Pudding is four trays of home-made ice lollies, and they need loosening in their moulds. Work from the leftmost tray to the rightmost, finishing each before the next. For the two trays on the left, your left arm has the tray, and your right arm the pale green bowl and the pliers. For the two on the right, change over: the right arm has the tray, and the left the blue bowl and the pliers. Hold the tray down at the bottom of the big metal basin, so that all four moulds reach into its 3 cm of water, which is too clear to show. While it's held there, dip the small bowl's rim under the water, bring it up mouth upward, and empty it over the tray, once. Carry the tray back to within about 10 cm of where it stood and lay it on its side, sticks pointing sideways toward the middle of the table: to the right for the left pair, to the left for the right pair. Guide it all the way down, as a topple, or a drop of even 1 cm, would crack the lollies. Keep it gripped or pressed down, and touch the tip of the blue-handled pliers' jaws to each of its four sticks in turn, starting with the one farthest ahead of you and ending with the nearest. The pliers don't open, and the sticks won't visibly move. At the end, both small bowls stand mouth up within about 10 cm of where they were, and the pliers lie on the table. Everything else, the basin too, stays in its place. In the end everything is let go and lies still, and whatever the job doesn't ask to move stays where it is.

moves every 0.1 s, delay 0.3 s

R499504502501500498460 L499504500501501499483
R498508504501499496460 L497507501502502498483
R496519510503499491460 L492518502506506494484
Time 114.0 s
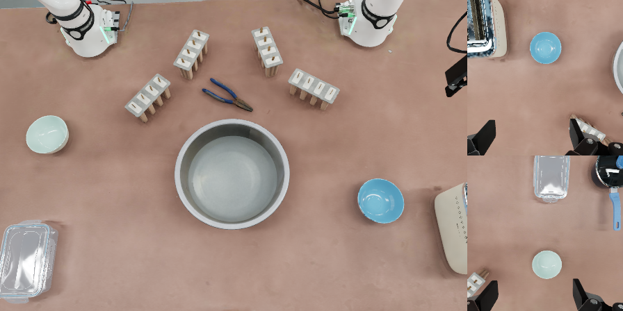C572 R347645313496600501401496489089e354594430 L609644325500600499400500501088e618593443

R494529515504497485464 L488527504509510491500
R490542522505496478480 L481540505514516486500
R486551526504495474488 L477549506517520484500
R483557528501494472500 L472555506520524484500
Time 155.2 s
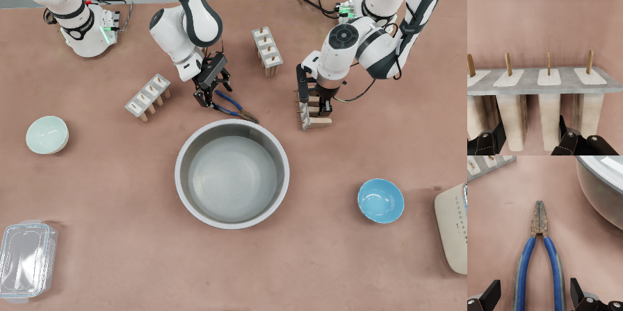C572 R485759383550581468445501416084e417621459 L567758377505600498496502600061e610598427

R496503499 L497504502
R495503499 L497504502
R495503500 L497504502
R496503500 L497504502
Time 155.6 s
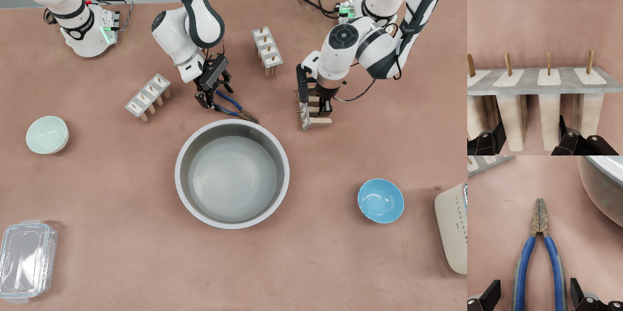C572 R486761383549581468445500416084e418623459 L567758377505600498496502600061e610598427

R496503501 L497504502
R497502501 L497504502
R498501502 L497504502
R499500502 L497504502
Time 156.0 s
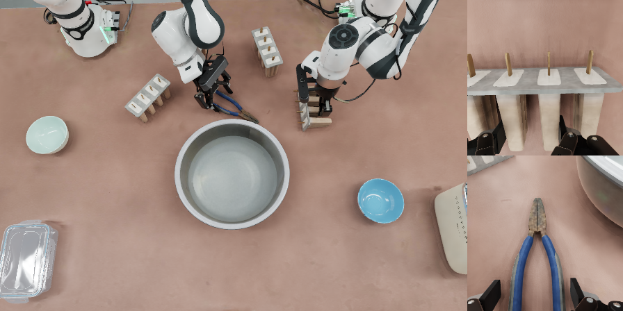C572 R485761382549581468445500416084e419623459 L567758377505600498496502600061e610598427

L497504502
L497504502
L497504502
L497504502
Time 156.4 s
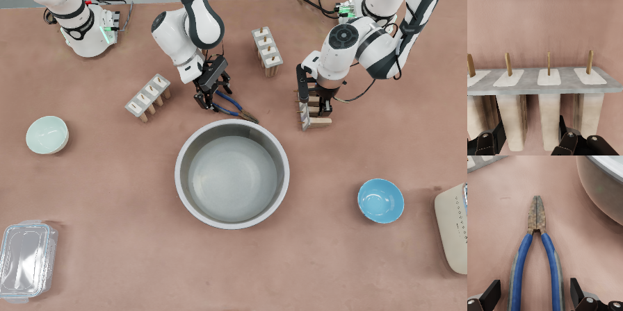C572 R485762383549581468445500416084e419623460 L567758377505600498496502600061e610598427

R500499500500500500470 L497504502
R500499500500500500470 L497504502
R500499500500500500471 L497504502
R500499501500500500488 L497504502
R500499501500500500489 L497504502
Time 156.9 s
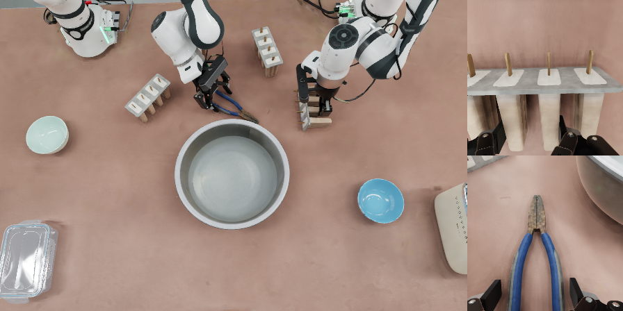C572 R485762383549581468445500416074e419623460 L567758377505600498496502600061e610598427

R500499501500500500489 L497504502
L497504502
L497504502
L497504502
L497504502
L497504502
L497504502
R499498500 L497504502
R499497500 L497504502
R496492502 L497504502
R493487504 L497504502
R493478506501499499490 L497504502
R493469509502498498490 L497504502
R501459509505496496490 L497504502
R507453509507495495490 L497504502
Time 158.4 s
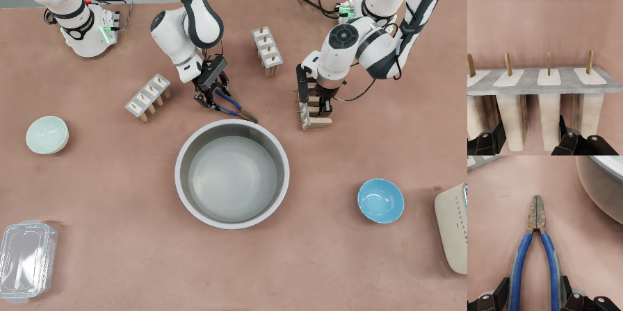C572 R484762383548581468445499416065e418622460 L567758377505600498496502600061e610598427

R515451507510493494490 L497504502
R520453505512492494490 L497504502
R524457503512491495490 L497504502
R526461501512490495490e470477469 L497504502
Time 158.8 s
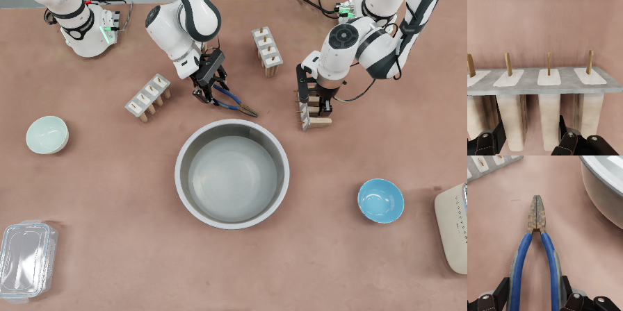C572 R484754386551582475450504413065e412615457 L567758377505600498496502600061e610598427

R528468501512488497490 L497504502
R529474503512487499490 L497504502
R529481501511486502490 L497504502
R532484497510486504490 L497504502
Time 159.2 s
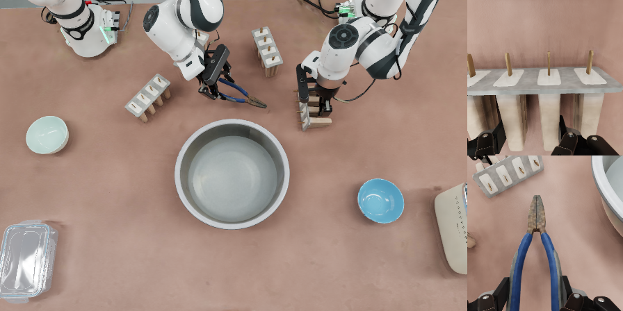C572 R490746387553584489459514410065e406609449 L567758377505600498496502600061e610598427

R535485488507487506490 L497504502
R537487479505488507490 L497504502
R537491468500490510490 L497504502
R537495461497491512490 L497504502
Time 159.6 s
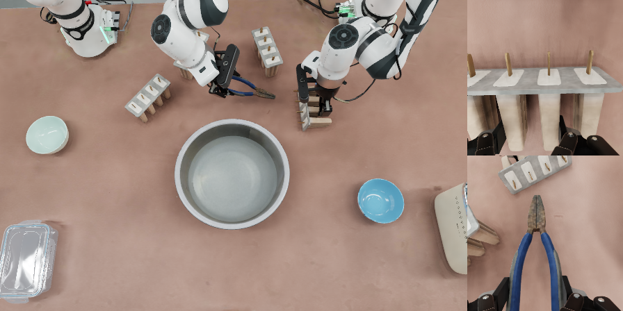C572 R495742390548587508472524407065e404608445 L567758377505600498496502600061e610598427

R537495452491495514490 L497504502
R537493447487497515490 L497504502
R535491447485499514490 L497504502
R533489451485500512490 L497504502
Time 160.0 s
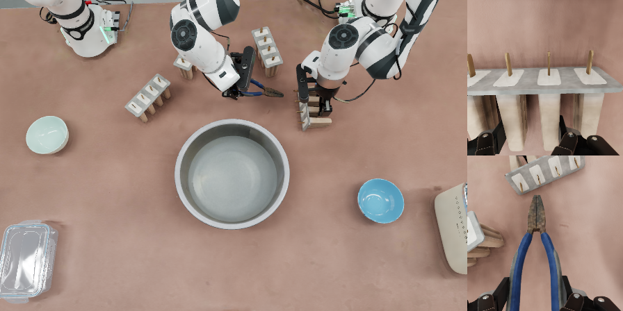C572 R502738386536592515480523405065e408612444 L567758377505600498496502600061e610598427

R528491462487500509490e524528499 L497504502
R523493470490500506490e519522497 L497504502
R517496480494500503490 L497504502
R513496485497500501490 L497504502
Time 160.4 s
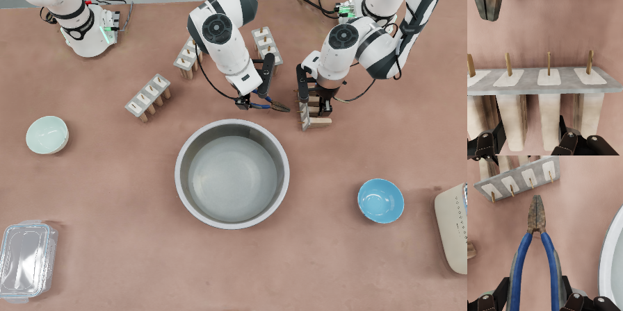C572 R508735373522597503479508403065e416619445 L567758377505600498496502600061e610598427

R510496487 L497504502
R509496489 L497504502
R509496490 L497504502
R510497491 L497504502
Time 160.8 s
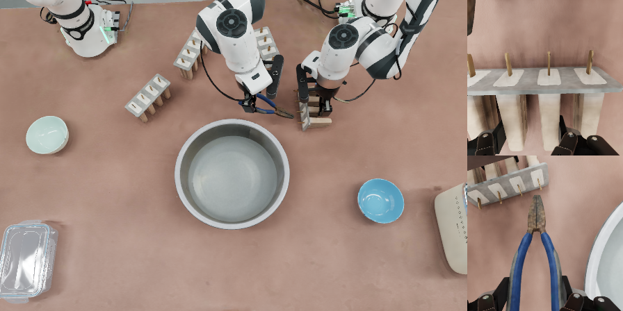C572 R511735370518598497478501402065e419622445 L567758377505600498496502600061e610598427

R509498491 L497504502
R507500493 L497504502
R504501495 L497504502
R502501498 L497504502
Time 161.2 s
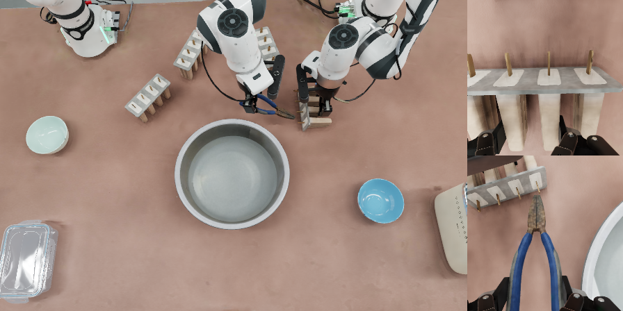C572 R512734368518598496478500402065e419623445 L567758377505600498496502600061e610598427

R501501501 L497504502
R500500503 L497504502
R500499503 L497504502
R500499503 L497504502
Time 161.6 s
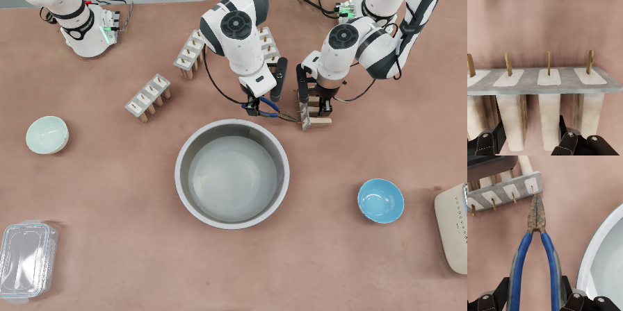C572 R513734366518598495478499402065e420624444 L567758377505600498496502600061e610598427

R499499503 L497504502
R499499502 L497504502
R499498502 L497504502
R499498501 L497504502
R499498501 L497504502
R499498501 L497504502
R499498502 L497504502
R499498502 L497504502
R499498502 L497504502
R499498502 L497504502
R499499501 L497504502
R498500501 L497504502
R498501501 L497504502
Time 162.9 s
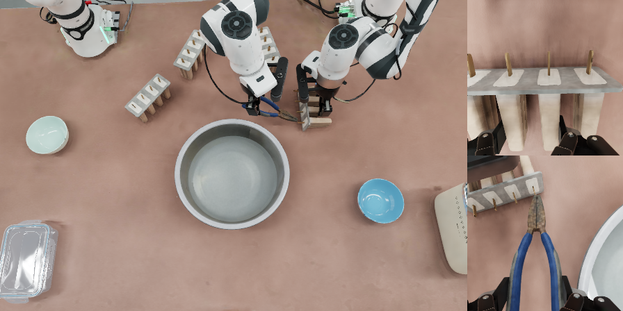C572 R514734367518598496478500402065e420624444 L567758377505600498496502600061e610598427

R498501501 L497504502
L497504502
L497504502
L497504502
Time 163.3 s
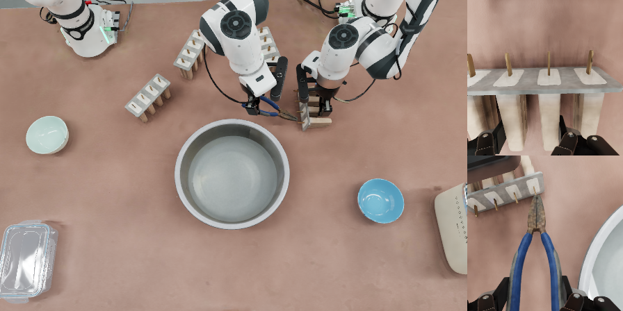C572 R513734367518598496478500402065e420624444 L567758377505600498496502600061e610598427

L497504502
R503500499 L497504502
R505500499 L497504502
R511501498 L497504502
R516501498 L497504502
R521503496 L497504502
R523506495 L497504502
R519512493 L497504502
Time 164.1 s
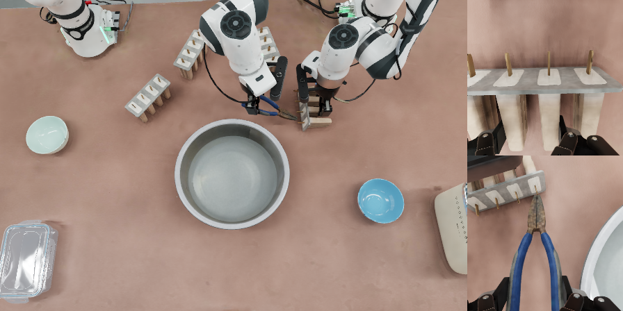C572 R514734368519598497478501402065e420624444 L567758377505600498496502600061e610598427

R515518491 L497504502
R511521491498500503490 L497504502
R509522491499500503490 L497504502
R508520492 L497504502
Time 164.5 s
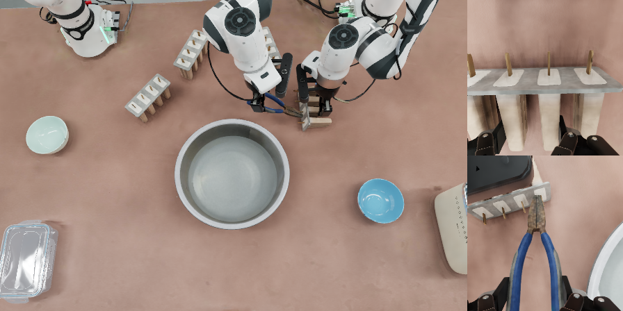C572 R518733369520598497479501402065e421625443 L567758377505600498496502600061e610598427

R508517493 L497504502
R506513493 L497504502
R505511493 L497504502
R503509493 L497504502
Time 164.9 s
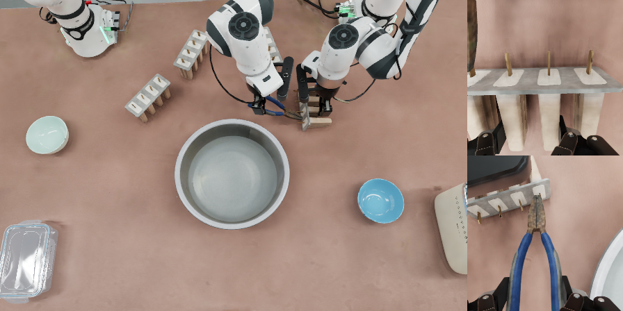C572 R518737369519598497479501402065e422627443 L567758377505600498496502600061e610598427

R501509493 L497504502
R500509494 L497504502
R499509494 L497504502
R500509495 L497504502
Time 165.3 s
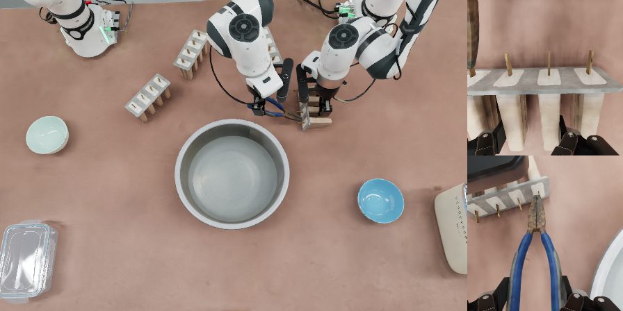C572 R518737368518598497479501402065e422627442 L567758377505600498496502600061e610598427

R501508495 L497504502
R501508495 L497504502
R502508495 L497504502
R502508495 L497504502
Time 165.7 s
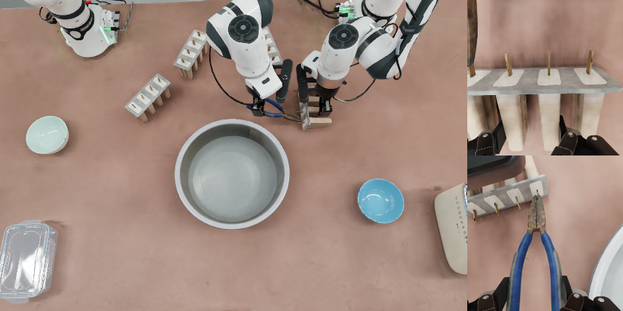C572 R517738368518598497479501402065e422627442 L567758377505600498496502600061e610598427

R502507495 L497504502
R502506496 L497504502
R503505496 L497504502
R503505496 L497504502
R503505497 L497504502
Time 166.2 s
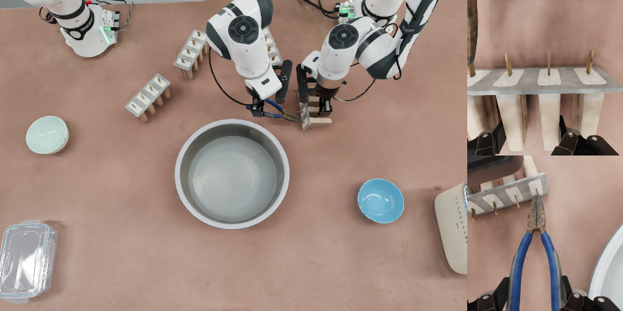C572 R517738368518598497479501402065e423628442 L567758377505600498496502600061e610598427

R502503498 L497504502
R501501499 L497504502
R500498499 L497504502
R499497499 L497504502
R499497501 L497504502
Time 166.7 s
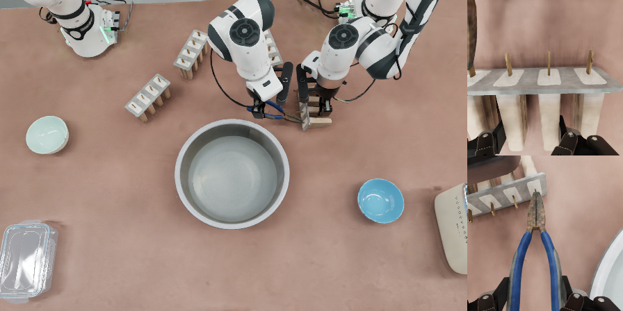C572 R518740367518598496479500402066e424629442 L567758377505600498495502600061e610598427

R500497503 L497504502
R501497504 L497504502
R501497504 L497504502
R501497504 L497504502
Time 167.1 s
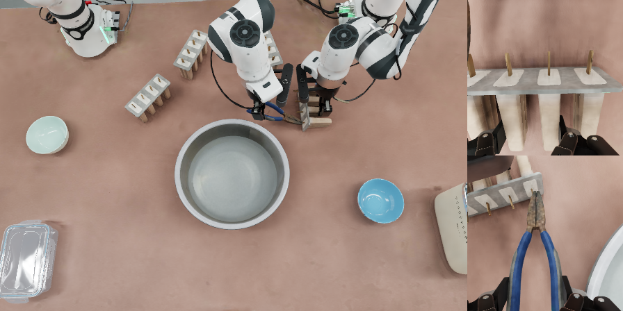C572 R518740366517598495479499402065e424630442 L567758377505600498495502600061e610598427

R500497504 L497504502
R500497503 L497504502
R499497503 L497504502
R499498502 L497504502
R499498502 L497504502
R499498502 L497504502
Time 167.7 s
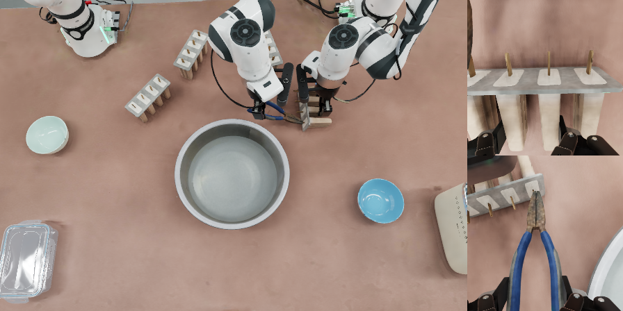C572 R518740366518598495479499402065e424630442 L567758377505600498495502600061e610598427

R498496502 L497504502
R498494502 L497504502
R497491504500499500490 L497504502
R496489506500498500490 L497504502
R493489511500495501490 L497504502
R490490515500492501490 L497504502
R488496516500490502490 L497504502
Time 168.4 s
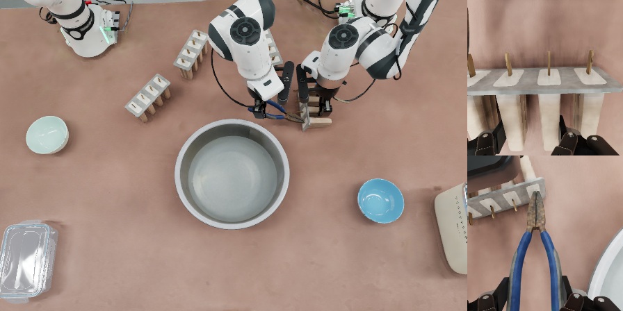C572 R519738367519598496479500402065e424629443 L567758377505600498495502600061e610598427

R486500516500489502490 L497504502
R487506512500491502490 L497504502
R488509509500493502490 L497504502
R491512506499496502490 L497504502
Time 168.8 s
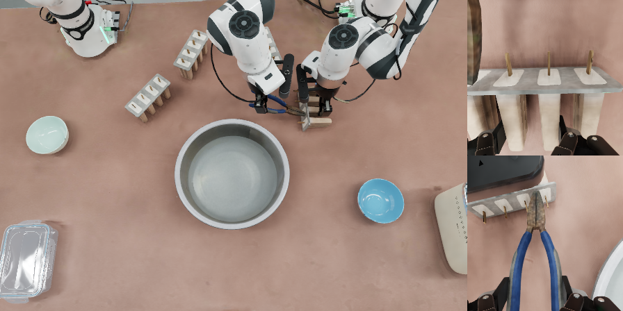C572 R519736370520598497485500401065e422627444 L567758377505600498495502600061e610598427

R493513504499497501490 L497504502
R495512502 L497504502
R497512500 L497504502
R498511499 L497504502
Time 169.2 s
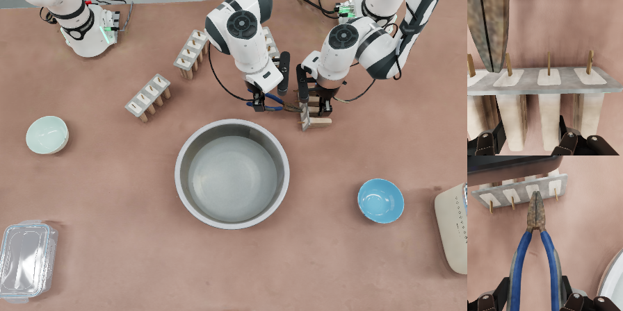C572 R516738373518598499490501400065e422626445 L567758377505600498495502600061e610598427

R499510498 L497504502
R500508497 L497504502
R500507497 L497504502
R500506497 L497504502
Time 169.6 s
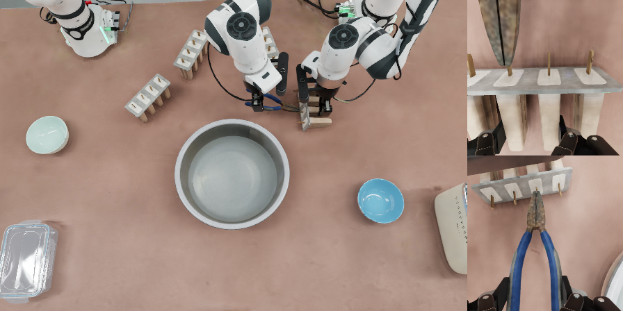C572 R516739373518598499491501400065e422626445 L567758377505600498495502600061e610598427

R500506497 L497504502
R500506497 L497504502
R500506497 L497504502
R500505497 L497504502
R499503497 L497504502
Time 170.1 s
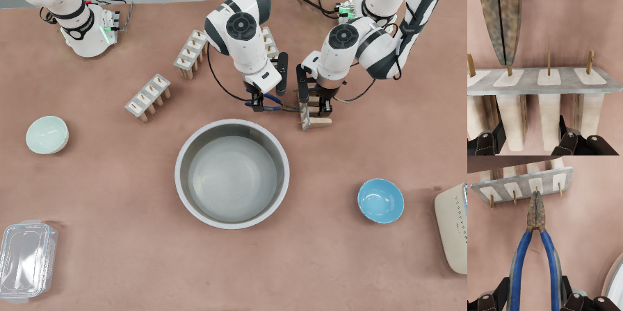C572 R516740373518598498492500400065e422626445 L567758377505600498495502600061e610598427

R499502498 L497504502
R499502499 L497504502
L497504502
L497504502
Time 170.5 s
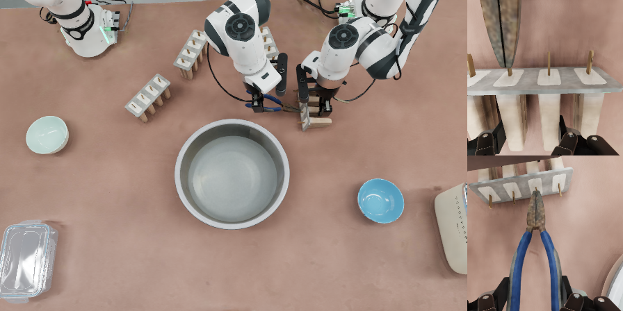C572 R516741373519598498492499400065e422626444 L567758377505600498495502600061e610598427

L497504502
R499499500 L497504502
R499496500 L497504502
R499491502 L497504502
R499487505 L497504502
R499483512 L497504502
R498480520 L497504502
R498482527 L497504502
R495486531 L497504502
R493492526 L497504502
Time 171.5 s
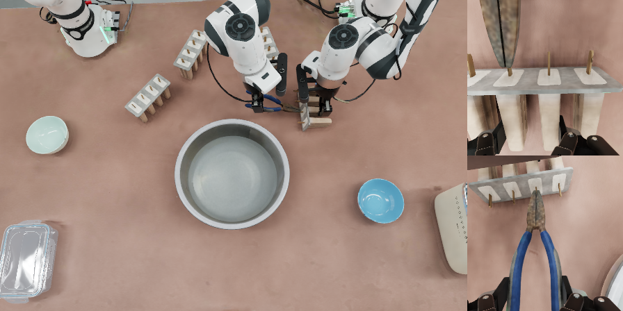C572 R516740374519598498493499400065e421625445 L567758377505600498495502600061e610598427

R492496519 L497504502
R492499510 L497504502
R493501505 L497504502
R495501503 L497504502
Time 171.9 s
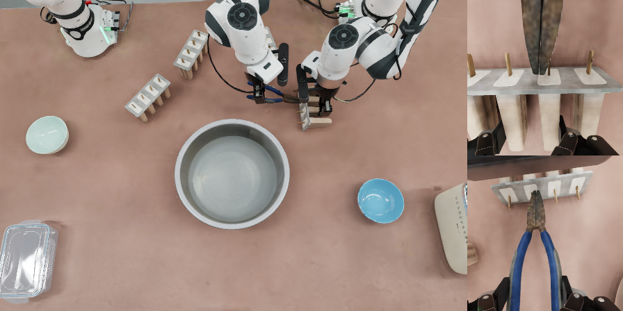C572 R517740381518598499494500400065e420624447 L567758377505600498495502600061e610598427

R496502503 L497504502
R496502504 L497504502
R497502504 L497504502
R497502504 L497504502
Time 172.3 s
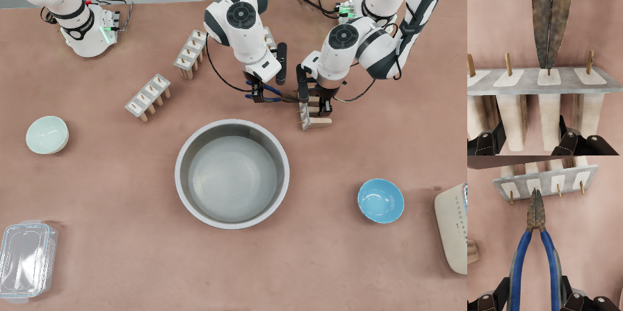C572 R516741382518598498494499400065e420624448 L567758377505600498495502600061e610598427

R497501504 L497504502
R497501504 L497504502
R497501504 L497504502
R497500504 L497504502
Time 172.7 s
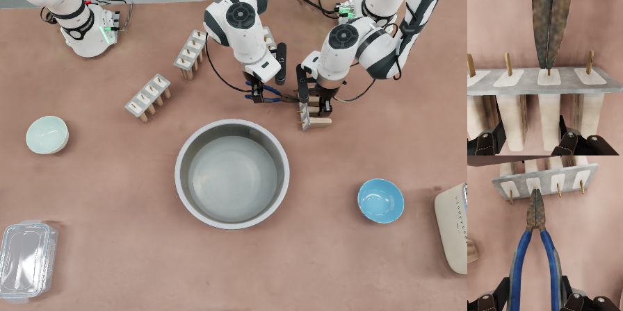C572 R516742382518598498494499400065e420624448 L567758377505600498495502600061e610598427

R497500504 L497504502
R498499503 L497504502
R498499503 L497504502
R499498502 L497504502
R499497501 L497504502
R499497501 L497504502
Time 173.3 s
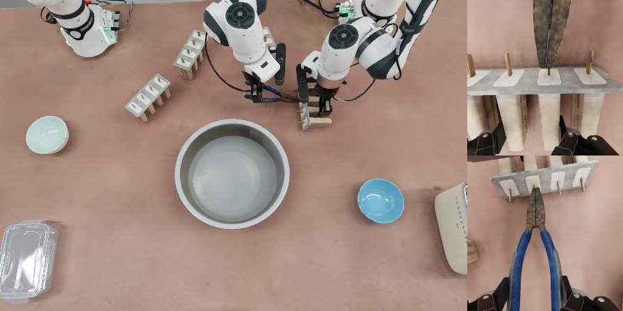C572 R515743382518598497493499400065e420624449 L567758377505600498495502600061e610598427

R499497501 L497504502
R500497500 L497504502
R501497500 L497504502
R502497500 L497504502
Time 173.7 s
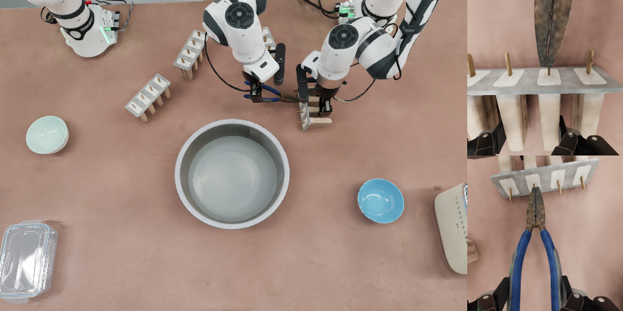C572 R515743383518598498492499400065e420624449 L567758377505600498495502600061e610598427

R502497500 L497504502
R502497500 L497504502
R502498500 L497504502
R502498500 L497504502
L497504502
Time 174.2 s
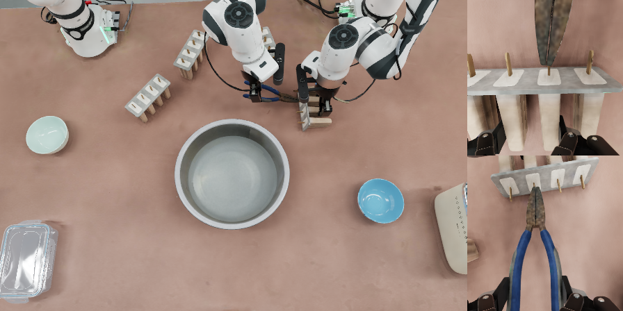C572 R514742383518598498492499400065e420623449 L567758377505600498495502600061e610598427

L497504502
L497504502
L497504502
R501498500 L497504502
R501496499 L497504502
R501493503 L497504502
R501490507 L497504502
R499489515 L497504502
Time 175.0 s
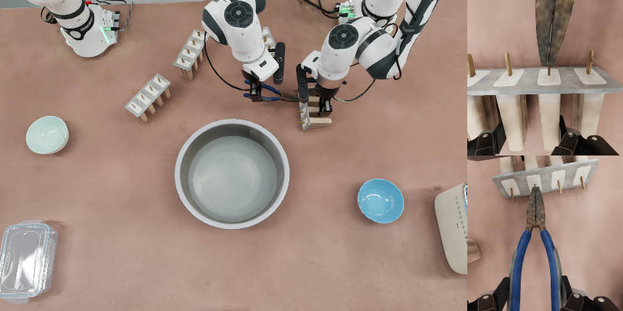C572 R515742383518598498492499400065e419623449 L567758377505600498495502600061e610598427

R497489521 L497504502
R495495524 L497504502
R492500525 L497504502
R491505518 L497504502
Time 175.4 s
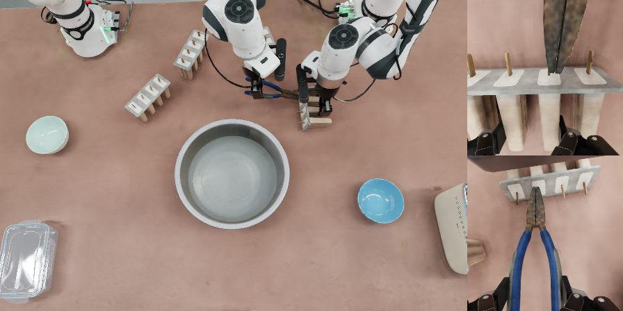C572 R516739386519598498493500400065e418622451 L567758377505600498495502600061e610598427

R492509510 L497504502
R494511502 L497504502
R496512498 L497504502
R498511497 L497504502
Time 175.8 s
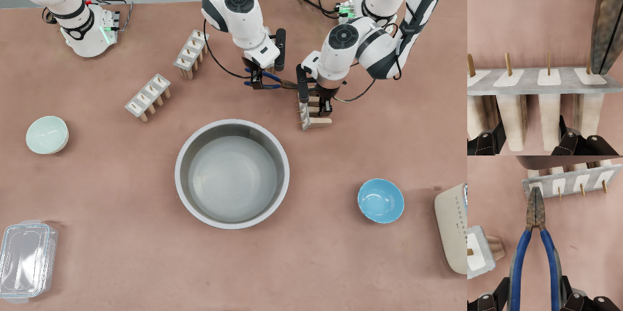C572 R515739393518598500494502400065e417620453 L567758377505600498495502600061e610598427

R500512497 L497504502
R502511497 L497504502
R503511497 L497504502
R503510496 L497504502
